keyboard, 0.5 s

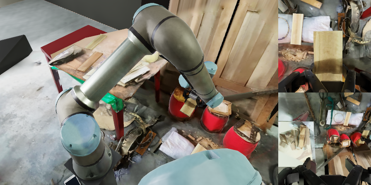R 601 279 178, 28 87 40, -81 -1 59, 88. L 323 872 718, -9 99 4, -80 -10 59, 68. Camera 1243, 0 73 69, 100 0 0

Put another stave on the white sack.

L> a15 f166 s111 i2 e3 j1 x40
